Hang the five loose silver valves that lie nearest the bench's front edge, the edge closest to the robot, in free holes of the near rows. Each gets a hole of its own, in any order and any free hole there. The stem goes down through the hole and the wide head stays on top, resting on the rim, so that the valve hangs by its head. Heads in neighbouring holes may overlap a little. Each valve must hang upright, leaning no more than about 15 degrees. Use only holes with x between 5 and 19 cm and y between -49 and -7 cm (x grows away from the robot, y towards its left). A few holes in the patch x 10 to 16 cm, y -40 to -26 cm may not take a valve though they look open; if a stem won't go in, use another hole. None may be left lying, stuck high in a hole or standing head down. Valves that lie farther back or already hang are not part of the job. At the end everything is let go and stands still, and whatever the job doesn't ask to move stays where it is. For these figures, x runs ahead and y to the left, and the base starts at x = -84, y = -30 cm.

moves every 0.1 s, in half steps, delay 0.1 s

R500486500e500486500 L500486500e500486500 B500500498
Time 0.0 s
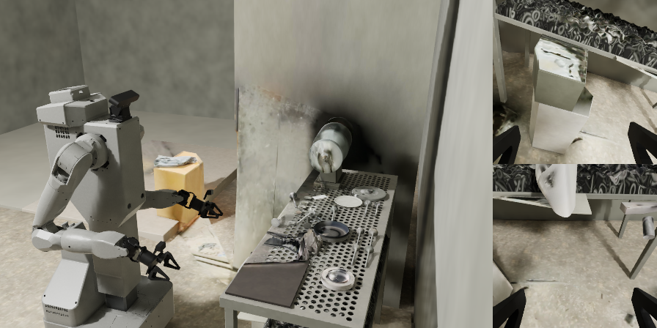C520 R425774656587539470467500405089e276758712 L467766774590534471480473406089e310759799 E500529

R501474504e500472500 L499468498e499472498
R501462504e500460500 L499454498e499460498
R499458503e500456500 L500452500e499456498
R499456503e499454503 L500452500e499454498
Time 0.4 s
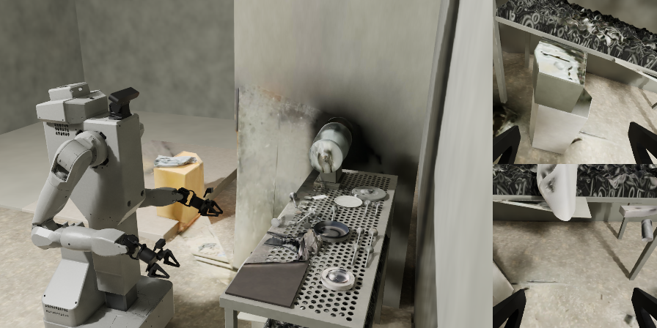C520 R425770656587539470467500405089e276755712 L467763774590534471480473406089e310756799 E500529

R501456502e500454500 L499452498e499454498
R501456502e500454500 L499452498e499454498
R501456502e500454500 L500452500e500454500
R498456501e501454502 L500452500e500454500
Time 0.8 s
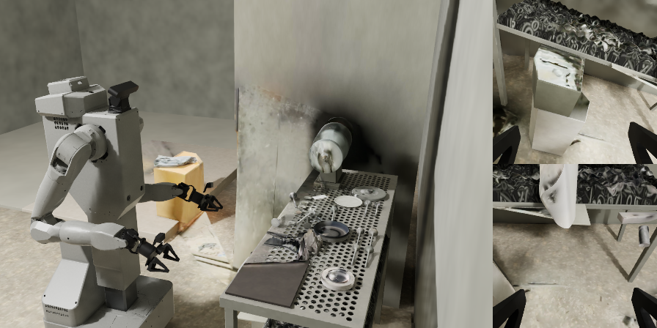C520 R425763656587539470467500405089e276748712 L467756774590534471480473406089e310749799 E500529

R498456501e500454500 L500452500e499454498
R501456502e500454500 L500452500e499454498
R501456502e500454500 L500452500e499454498
R501456502e500454500 L499452498e500454500
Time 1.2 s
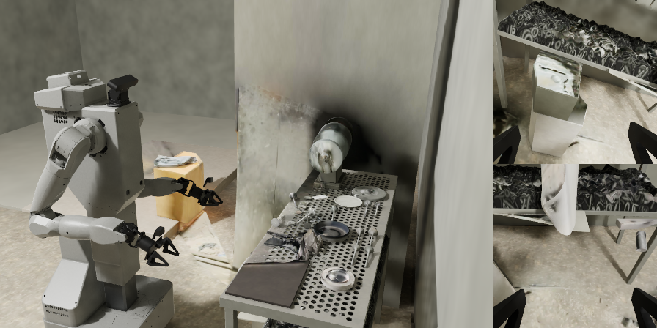C520 R425756656587539470467500405089e276741712 L467749774590534471480473406089e310742799 E500529

R501456502e500454500 L499452498e500454500
R501456502e500454500 L500452500e500454500
R498454501e500454500 L501454502e500454500
R498456501e498454501 L500454500e499456498
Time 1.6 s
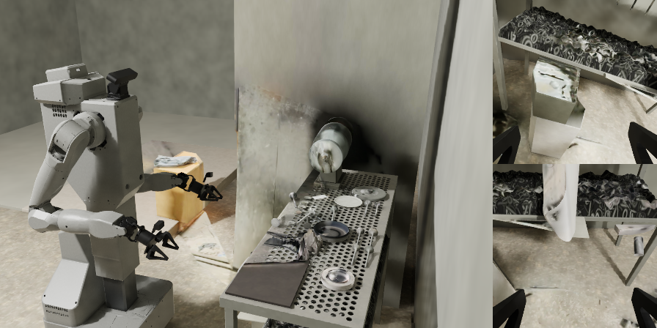C520 R425749656587539470467500405089e276734712 L467742774590534471480473406089e310735799 E500529

R501456502e501456502 L500452500e499454498
R501456502e500456500 L500452500e500454500
R500454500e500454500 L499452498e500454500
R500454500e500454500 L499452498e500454500
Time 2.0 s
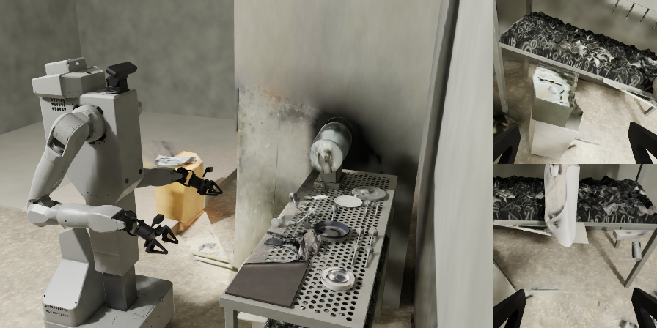C520 R425742656587539470467500405089e276727712 L467735774590534471480473406089e310728799 E500529

R500454500e500454500 L500454500e500454500
R500454500e500454500 L500454500e500454500
R501456502e500454500 L500454500e499454498
R501456502e500454500 L500454500e499454498
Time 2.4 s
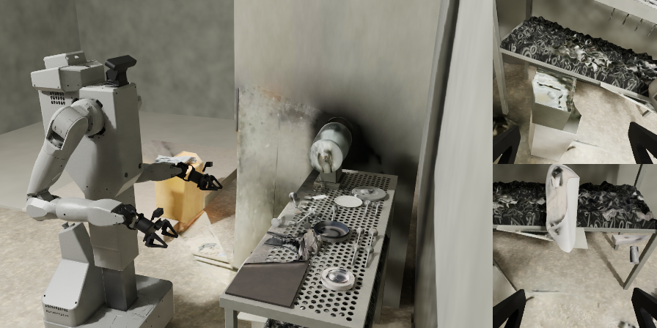C520 R425734656587539470467500405089e276719712 L467727774590534471480473406089e310720799 E500529

R500454500e500454500 L500452500e500454500
R500454500e500454500 L500452500e500456500
R500454500e500456500 L500454500e500456500
R500454500e500454500 L500454500e499456498
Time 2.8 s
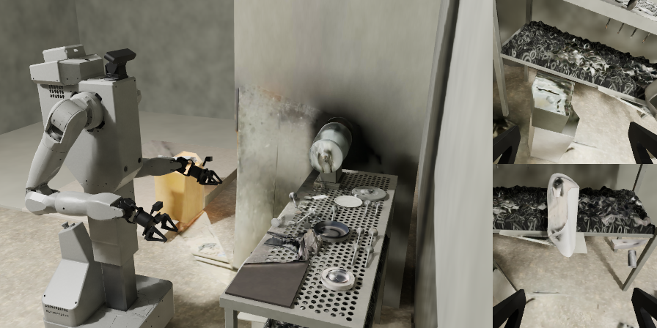C520 R425727656587539470467500405089e276712712 L467720774590534471480473406089e310713799 E500529

R500456500e500454500 L500452500e500454500
R500456500e500454500 L500452500e500454500
R500454500e500454500 L500452500e500454500
R500454500e500454500 L500454500e499454498
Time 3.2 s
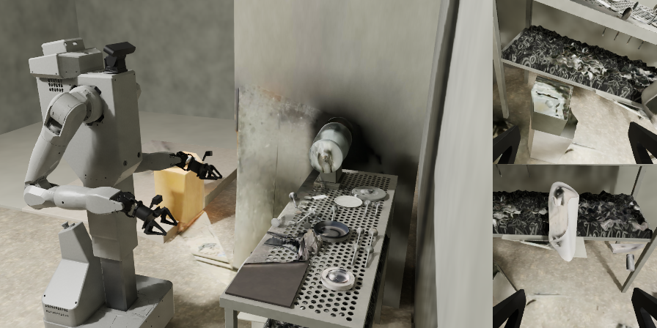C520 R425721656587539470467500405089e276706712 L467714774590534471480473406089e310707799 E500529

R500454500e500454500 L500454500e499454498
R500454500e500454500 L500454500e500454500
R501456502e500454500 L500454500e500456500
R500456500e500456500 L500454500e500456500
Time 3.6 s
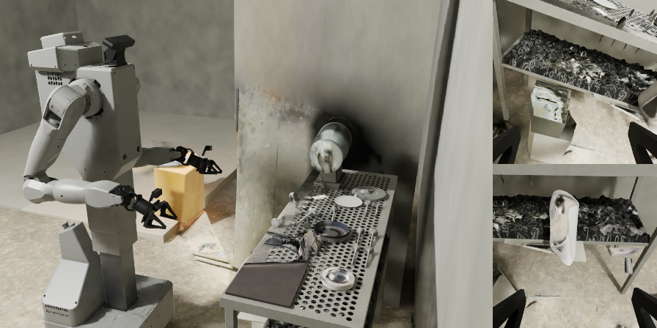C520 R425714656587539470467500405089e276699712 L467707774590534471480473406089e310700799 E500529

R500454500e500454500 L500454500e500456500
R500454500e500454500 L500454500e500454500
R500454500e500454500 L500454500e500454500
R500456500e500454500 L499456498e500454500
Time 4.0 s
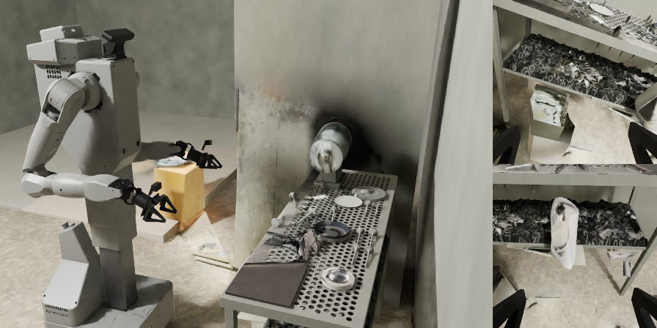C520 R425707656587539470467500405089e276692712 L467699775590534471480473406089e310693799 E500529

R500456500e500454500 L500456500e500454500
R500454500e500454500 L500454500e500454500
R500454500e500454500 L500454500e500454500
R500454500e500454500 L500456500e500454500
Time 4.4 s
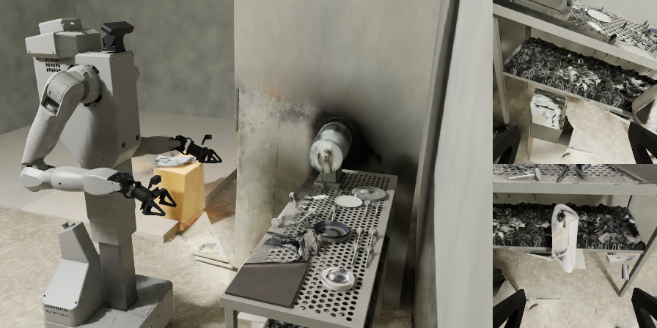C520 R425699656587539470467500405089e276684712 L467691774590534471480473406089e310685799 E500529

R500454500e500454500 L500456500e500456500
R500454500e500456500 L500456500e500456500
R500454500e500454500 L500454500e500456500
R500454500e500454500 L500454500e499454498
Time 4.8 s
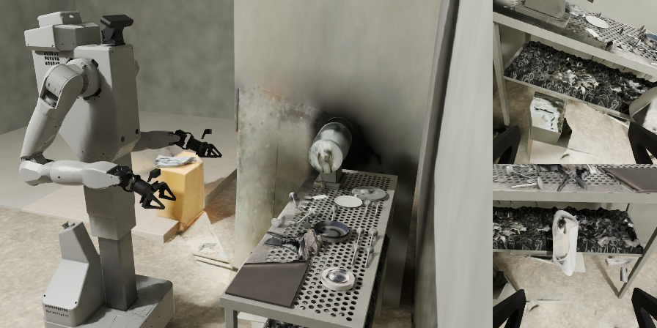C520 R425692656587539470467500405089e276677712 L467685775590534471480473406089e310678799 E500529

R500456500e500454500 L500454500e500454500
R500456500e500454500 L500454500e500454500
R499454498e500454500 L500456500e500454500
R499454498e500454500 L500456500e500454500
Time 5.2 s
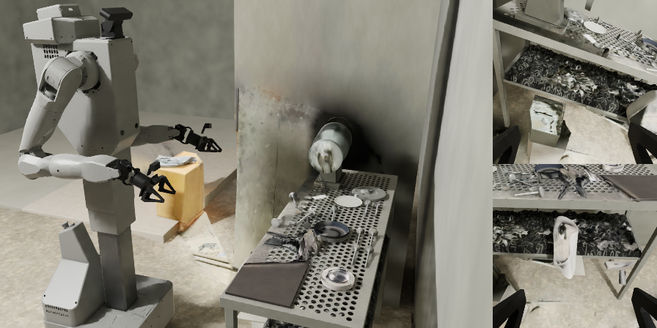C520 R425685656587539470467500405089e276670712 L467678775590534471480473406089e310671799 E500529

R500454500e500454500 L501456502e500454500
R501454502e500454500 L501454502e500456500
R500454500e500456500 L500454500e500456500
R500454500e500456500 L500454500e500456500
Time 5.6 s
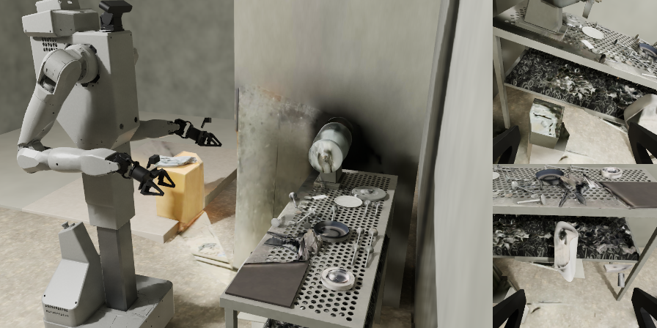C520 R425679656587539470467500405089e276664712 L467671775590534471480473406089e310665799 E500529

R500468500e500466500 L500466500e500466500
R500482500e500480500 L500480500e500480500
R500492500e500490500 L500492500e500490500
R500496500e500494500 Le500494500
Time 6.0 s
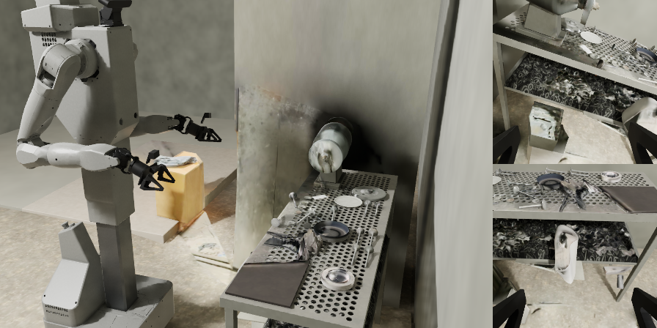C520 R425674656587539470467500405089e277660712 L467666775590533471480473406089e310661799 E500529

Re500494500 Le500494500
Re500494500 Le500494500
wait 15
B504498500
B509496500
B513494500
B517492500
B518492500
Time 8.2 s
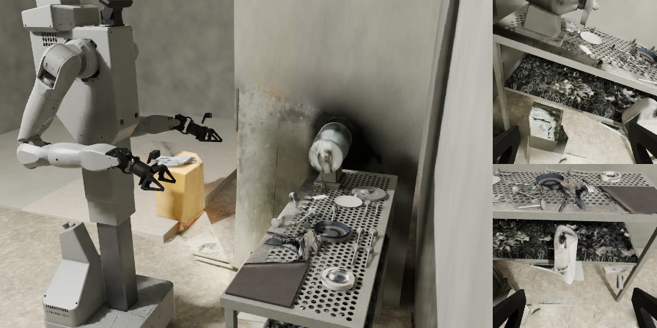C520 R426674654587539470467500406089e278660711 L469666773590533471480473406089e312661798 E500529

B519492500
B519492500
B519491500
B519491500
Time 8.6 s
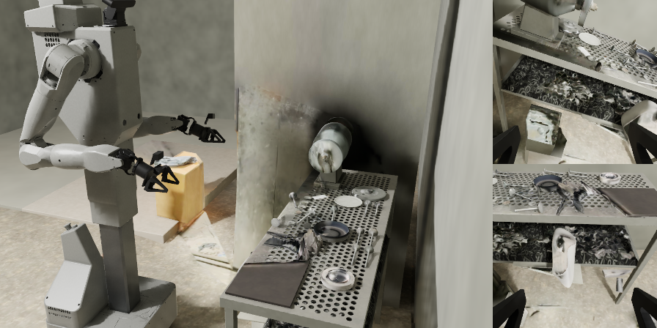C520 R430674651587539470467500406089e282660707 L472666770590533471480473406089e316661795 E500529

B519491500
B519491500
B519492500
B518492500
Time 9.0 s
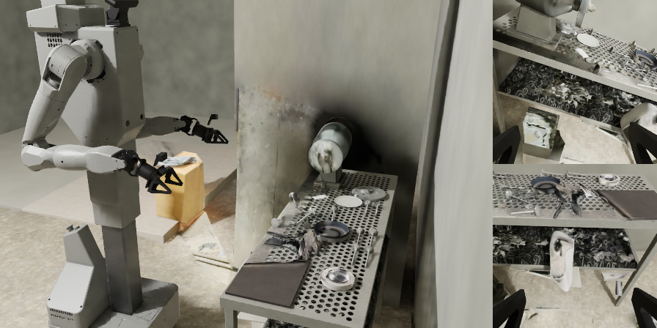C520 R434674648587539470467500406089e285660704 L476666767590533471480473406089e319661792 E500529

B518492500
B518491500
B519491500
B519491500
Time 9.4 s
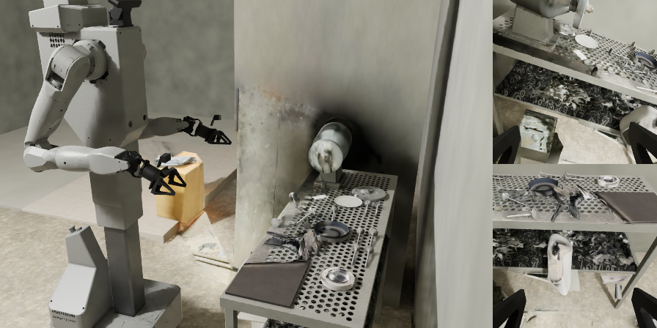C520 R437674645587539470467500406089e289660701 L480666764590533471480473406089e323661789 E500529

B519491500
B519492500
B519492500
B519492500
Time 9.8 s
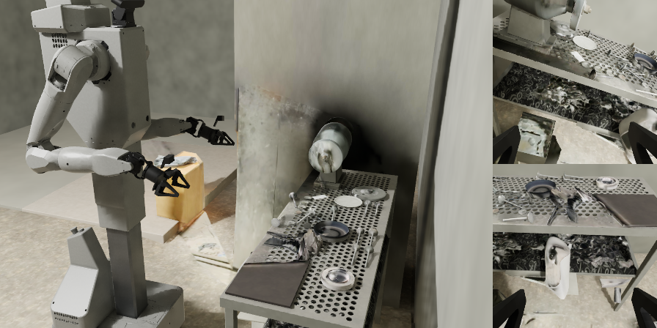C520 R442674641587539470467500406089e293660697 L484666760590533471480473406089e327661785 E500529

B519491500
B519491500
B518491500
B518491500
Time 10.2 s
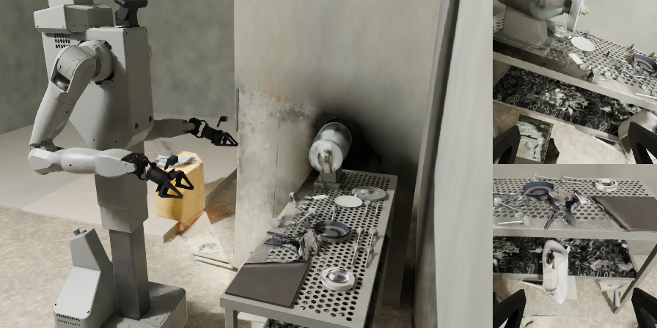C520 R446674638587539470467500406089e297660694 L488666757590533471480473406089e331661781 E500529

B518492500
B519492500
B519492500
B519491500
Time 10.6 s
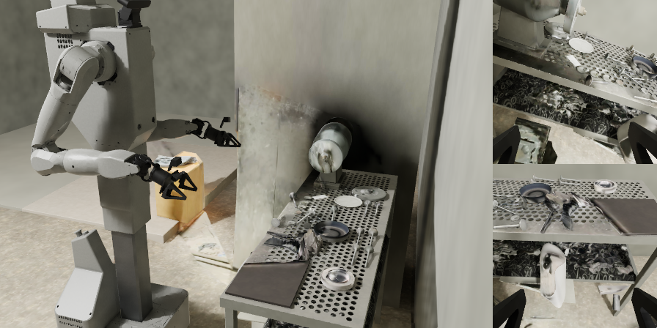C520 R449674635587539470467500406089e301660691 L492666753590533471480473406089e335661778 E500529

B519491500
B519491500
B519491500
B519492500
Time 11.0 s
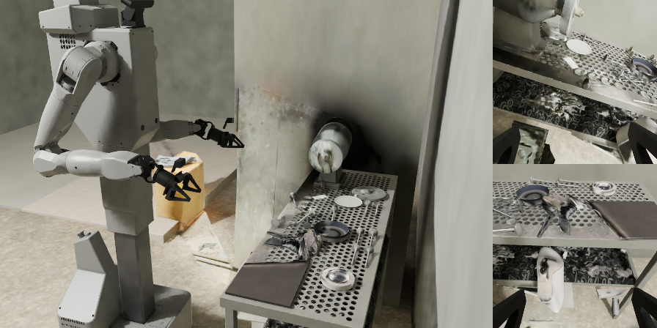C520 R453674631587539470467500406089e305660687 L495666750590533471480473406089e339661775 E500529

B519492500
B518492500
B518491500
B518491500
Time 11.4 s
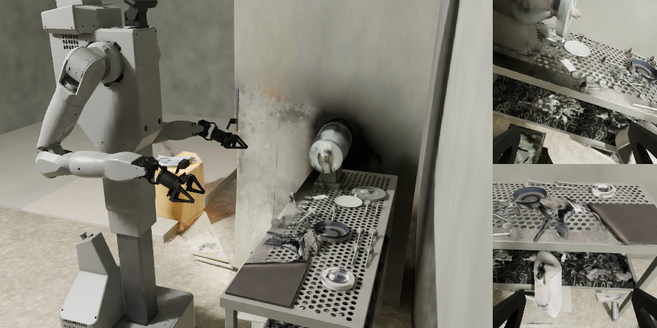C520 R457674628587539470467500406089e309660684 L499666747590533471480473406089e343661772 E500529

B519491500
B519491499
B519492500
B519492500
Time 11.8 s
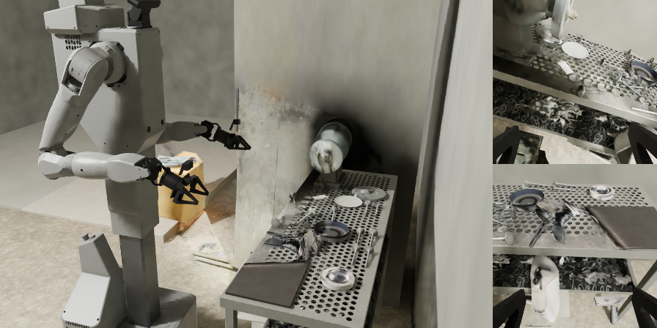C520 R460674625587539470467500406089e312660681 L503666744590533471480473406089e346661769 E500529

B519492500
B519491500
B519491500
B519491500
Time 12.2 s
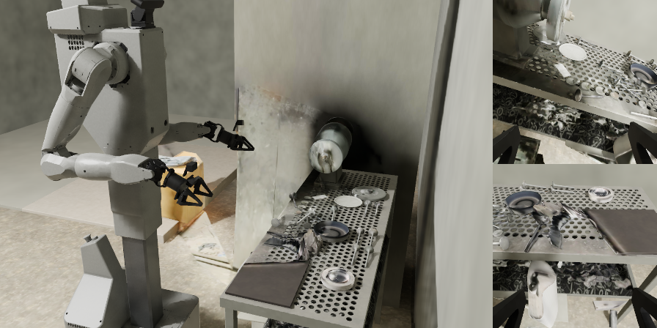C520 R464674622587539470467500406089e316660678 L506666740590533471480473406089e350661765 E500529

B519491500
B518492500
B518492500
B518492500
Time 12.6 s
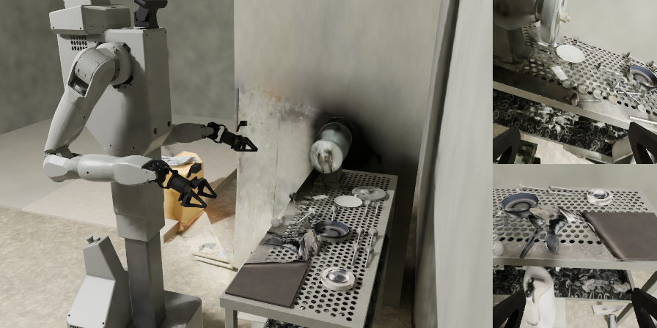C520 R468674618587539470467500406089e320660675 L510666737590533471480473406089e354661762 E500529

B519491500
B519491500
B519491500
B519491500
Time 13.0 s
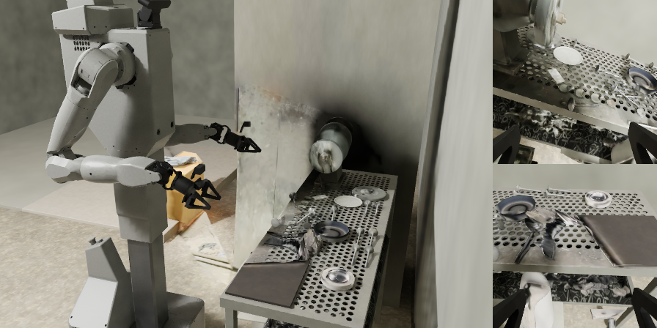C520 R472674615587539470467500406089e324660671 L515666733590533471480473406089e358661758 E500529

B519492500
B519492500
B519492500
B519491500
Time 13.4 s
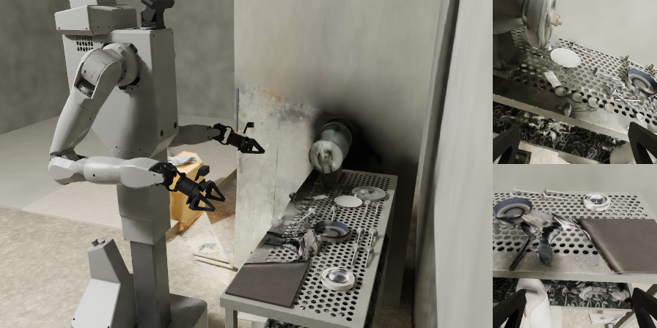C520 R476674611587539470467500406089e328660668 L519666730590533471480473406089e362661755 E500529

B518491500
B518491500
B518491500
B519492500
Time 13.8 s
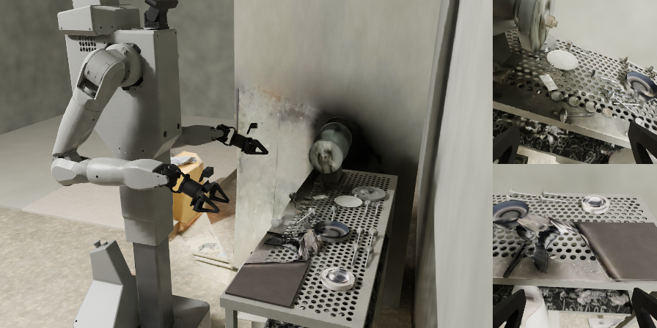C520 R480674608587539470467500406089e331660665 L522666727590533471480473406089e365661752 E500529

B519492500
B519492500
B519492500
B519491500
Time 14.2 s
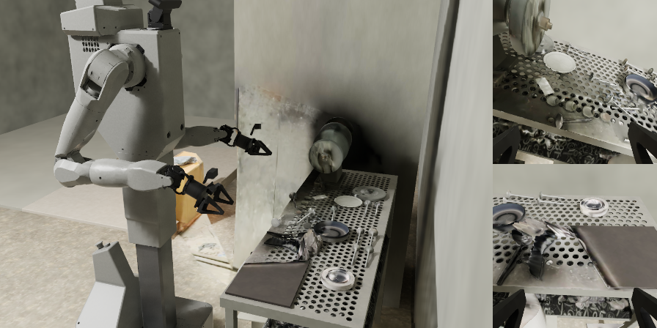C520 R483674605587539470467500406089e335660661 L526666724590533471480473406089e369661749 E500529

B519491500
B519491500
B518491500
B518492500
